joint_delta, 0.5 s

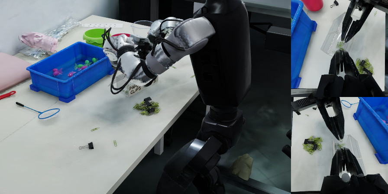R joints -39 -35 23 3 8 35 58, 306 -46 87, 20 73 -65, 96 -29 -3, 5. L joints -55 24 -34 9 4 48 -63, 311 -5 90, 9 -61 -79, -99 -16 1, 6. Camera -390 1056 759, 43 -74 -52, -86 -51 0

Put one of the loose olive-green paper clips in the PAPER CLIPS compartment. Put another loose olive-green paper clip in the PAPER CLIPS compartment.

R506492492487505504501531 L502508502492498500495528
